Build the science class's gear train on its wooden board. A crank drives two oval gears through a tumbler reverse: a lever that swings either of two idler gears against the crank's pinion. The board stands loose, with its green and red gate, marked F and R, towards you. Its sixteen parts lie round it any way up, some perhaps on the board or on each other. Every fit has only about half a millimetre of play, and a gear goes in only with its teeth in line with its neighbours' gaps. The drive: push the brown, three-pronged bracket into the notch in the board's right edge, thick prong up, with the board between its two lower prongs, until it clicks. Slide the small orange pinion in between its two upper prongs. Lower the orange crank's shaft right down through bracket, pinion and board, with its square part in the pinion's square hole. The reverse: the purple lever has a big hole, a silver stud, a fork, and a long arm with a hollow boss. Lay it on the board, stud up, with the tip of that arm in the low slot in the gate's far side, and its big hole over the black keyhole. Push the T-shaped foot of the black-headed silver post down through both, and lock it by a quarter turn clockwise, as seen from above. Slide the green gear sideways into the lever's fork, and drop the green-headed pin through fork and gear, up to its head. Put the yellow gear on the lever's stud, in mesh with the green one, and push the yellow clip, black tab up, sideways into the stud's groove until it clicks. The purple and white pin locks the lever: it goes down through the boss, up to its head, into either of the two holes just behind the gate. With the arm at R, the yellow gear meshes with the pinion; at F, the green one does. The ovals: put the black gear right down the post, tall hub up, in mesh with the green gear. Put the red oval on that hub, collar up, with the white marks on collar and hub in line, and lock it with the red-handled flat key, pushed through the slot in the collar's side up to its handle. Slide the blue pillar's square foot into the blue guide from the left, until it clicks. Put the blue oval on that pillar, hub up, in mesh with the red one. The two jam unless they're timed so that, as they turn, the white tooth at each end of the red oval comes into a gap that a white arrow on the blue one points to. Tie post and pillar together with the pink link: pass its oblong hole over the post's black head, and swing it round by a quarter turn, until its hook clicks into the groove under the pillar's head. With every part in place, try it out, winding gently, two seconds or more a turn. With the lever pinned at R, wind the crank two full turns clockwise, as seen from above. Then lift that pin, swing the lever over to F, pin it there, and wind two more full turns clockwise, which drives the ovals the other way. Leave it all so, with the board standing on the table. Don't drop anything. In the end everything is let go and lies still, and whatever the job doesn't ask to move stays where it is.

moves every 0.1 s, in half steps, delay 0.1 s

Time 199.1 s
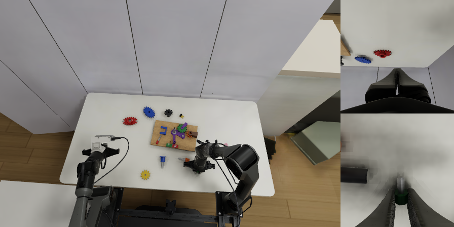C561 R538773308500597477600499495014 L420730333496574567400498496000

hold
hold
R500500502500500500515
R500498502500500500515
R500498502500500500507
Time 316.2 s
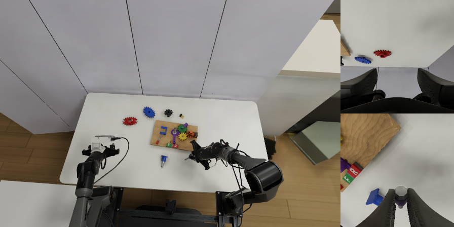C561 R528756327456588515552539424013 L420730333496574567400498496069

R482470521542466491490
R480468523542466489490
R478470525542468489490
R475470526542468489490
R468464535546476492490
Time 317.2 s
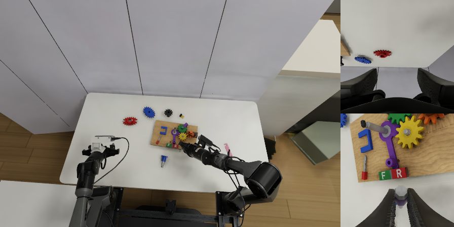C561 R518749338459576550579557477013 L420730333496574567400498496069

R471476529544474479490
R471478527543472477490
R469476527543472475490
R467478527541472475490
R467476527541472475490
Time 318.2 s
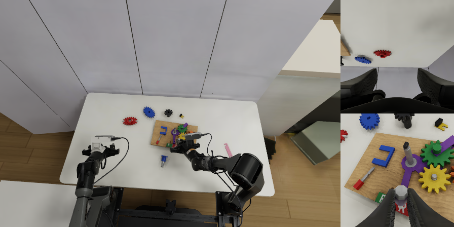C561 R511749346463561571593522529013 L420730333496574567400498496069

R468488521535478476490
R473494518530482481490
R475494514522486488490
R476494510515490494490
R478492508510494500490
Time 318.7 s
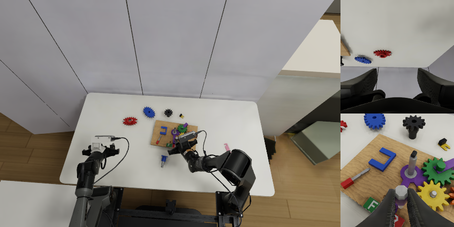C561 R509752349465555576591500542013 L420730333496574567400498496069

R479494506510494504490
R481490505508496503490
R481490505507496505490
R481490505507496507490
R481488505505496507490
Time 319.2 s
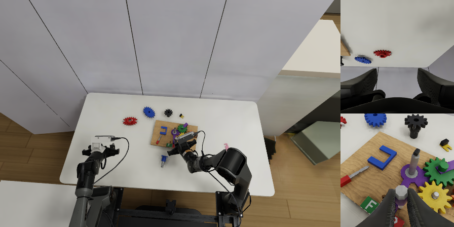C561 R508754350465554576590497544013 L420730333496574567400498496069

R483484503505498507490
R485484504505498505490
R485484504505498505490
R485482504505498505490
R485482504505498507490
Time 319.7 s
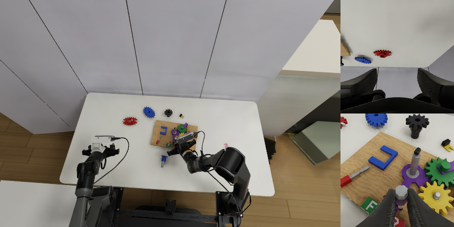C561 R508755350464553577590497544013 L420730333496574567400498496069

R487484504503498505490
R489486502
R492490501
R496492499
R498494502
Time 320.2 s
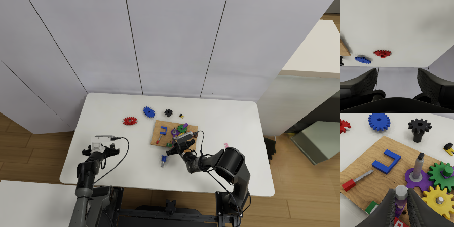C561 R506754350463552577590498544013 L420730333496574567400498496069

R500496502
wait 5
R500506498
R496510497
R498510500
R498512500
R498514498
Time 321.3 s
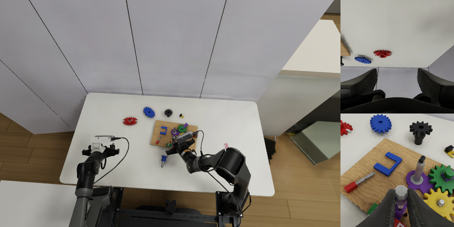C561 R505753350462551577589499545013 L420730333496574567400498496069

R500516498
R500514498
R500512498
R500510498
R500510498
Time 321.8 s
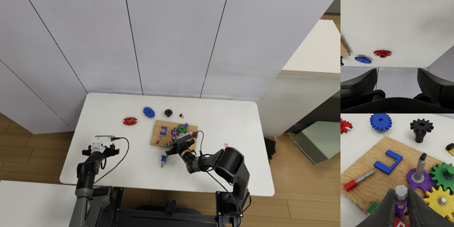C561 R505754350462552577589499545013 L420730333496574567400498496069

R500510498
R500510498
R500506498
R500504498
hold
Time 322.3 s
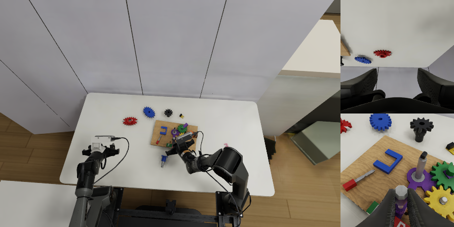C561 R505755350462551577590499544013 L420730333496574567400498496069

hold
hold
hold
R502508500
R502514500
R502518500
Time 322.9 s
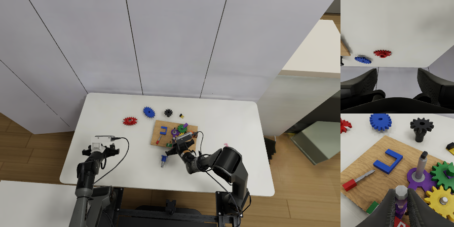C561 R505755350462551577589498545013 L420730333496574567400498496069

R502520500
R502520500
R502514500
R502508500
R502506500
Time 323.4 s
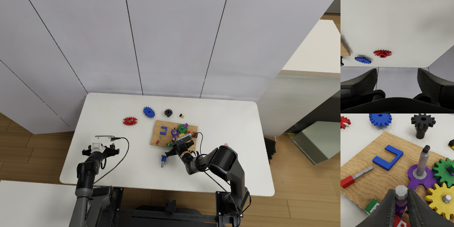C561 R505758350462551578590498544013 L420730333496574567400498496069

R502504500
R502504500
R502504500
R502504500
hold
R502502500
R502502500498500502490
R506502501
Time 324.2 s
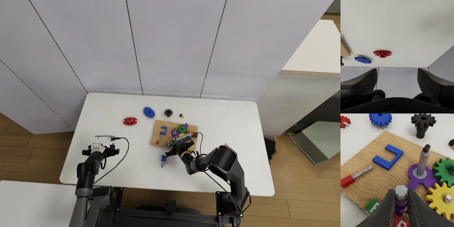C561 R505758350462551577589498545013 L420730333496574567400498496069

R510502500
R513502498
R516500499
R514500498
R510498500
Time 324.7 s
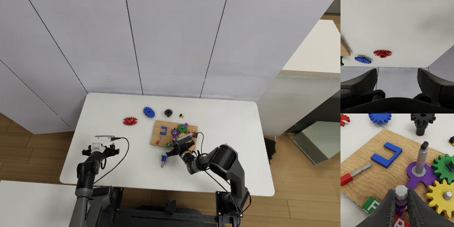C561 R506759350461552576589500545013 L420730333496574567400498496069

R508496499
R506496499
R506496499
R506496499
R506496499
R504496501
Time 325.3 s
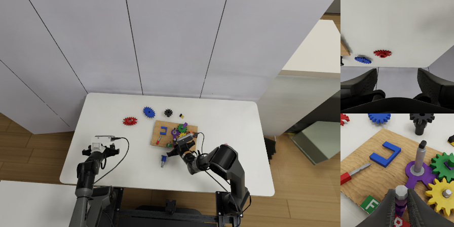C561 R507759350461552576589500545013 L420730333496574567400498496069

R502496500
R502496502
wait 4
R504498501
R508500499
R508502499
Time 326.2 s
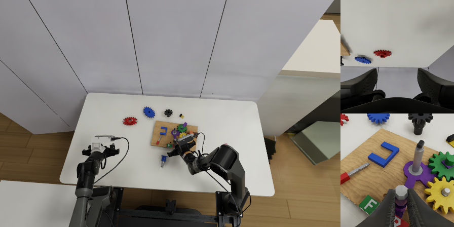C561 R508759350462552577589499545013 L420730333496574567400498496069

R504504501
R500506500
R500508498
R500508500
R500510500
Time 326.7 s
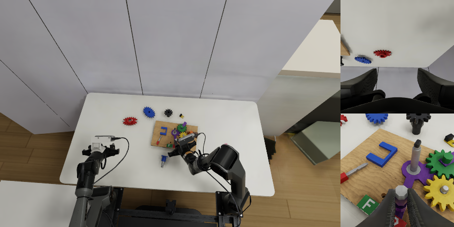C561 R508759350462551577590500545013 L420730333496574567400498496069

R500516500
R498520502
R498516502
R498512502
R498510502
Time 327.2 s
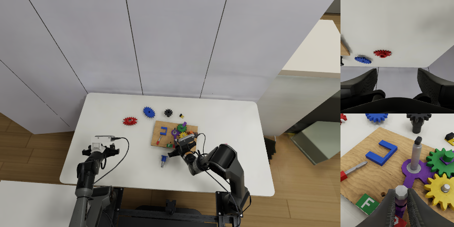C561 R508760350462551577589500545013 L420730333496574567400498496069

R500510502
R498510502
R498510502
R498508502
R500504502
R500502500
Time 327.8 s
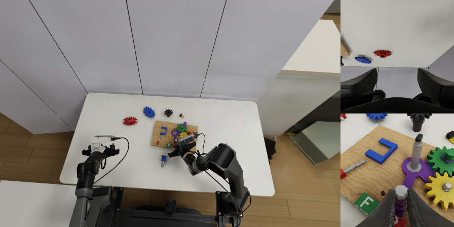C561 R508761350462551577589500545013 L420730333496574567400498496069

hold
R500500500
R500498498
R500498498500500500514
R500498498500500500512
R500498498500500500508
hold
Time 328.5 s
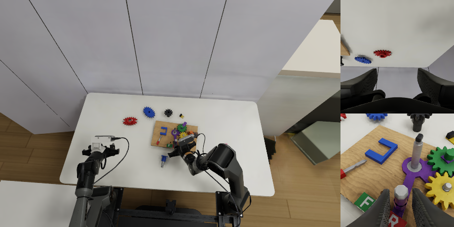C561 R508762350462551577589500545024 L420730333496574567400498496069

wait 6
R505488493
R508476487
R513456484
R511442482
R513430520497496493510
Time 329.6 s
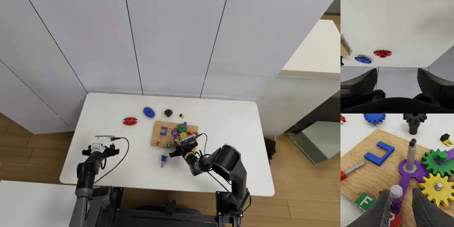C561 R510757349462551577590500544024 L420730333496574567400498496069

R516426560494492489510
R516442582491488482505
R513458588490482478500
R506474570490480478500
R507482568485482483500
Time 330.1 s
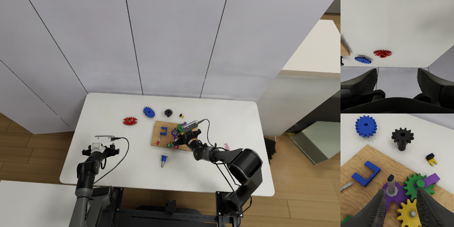C561 R514746361464559572588495548033 L420730333496574567400498496069

R507486574477486490500
R507492566479490494500
R509510566475488492500
R510520569473486491500
R508520560477486492500
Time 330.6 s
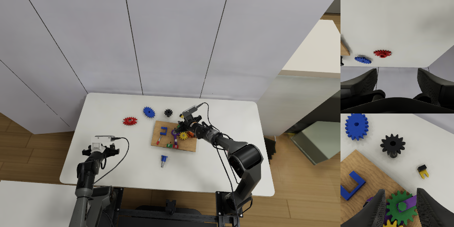C561 R516744376462571559583498555033 L420730333496574567400498496069

R508524558481478491500
R508528558484470485500
R508536562487460482500
R510538559487460482500
R508530538492470486500
